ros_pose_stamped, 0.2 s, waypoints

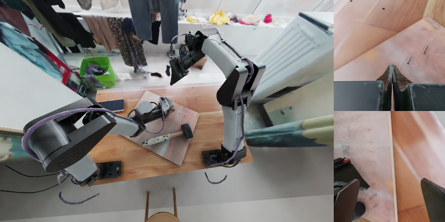R 429 -98 125, -7 71 -71, 68 -48 -55, 87. L 276 -80 52, 35 -92 -17, -93 -36 0, 1. Camera 60 5 565, 38 -8 -92, -10 -99 5
right_pose: {position: {x: 0.4291, y: -0.0983, z: 0.1248}, orientation: {x: -0.853, y: -0.353, z: -0.109, w: 0.368}}
right_gripper: {position: 0.0870}
left_pose: {position: {x: 0.2756, y: -0.0802, z: 0.0520}, orientation: {x: 0.631, y: -0.435, z: 0.530, w: 0.364}}
left_gripper: {position: 0.0007}

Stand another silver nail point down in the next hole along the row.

right_pose: {position: {x: 0.4291, y: -0.0982, z: 0.1251}, orientation: {x: -0.853, y: -0.353, z: -0.109, w: 0.368}}
left_pose: {position: {x: 0.2761, y: -0.0813, z: 0.0498}, orientation: {x: 0.630, y: -0.437, z: 0.528, w: 0.365}}
left_gripper: {position: 0.0000}
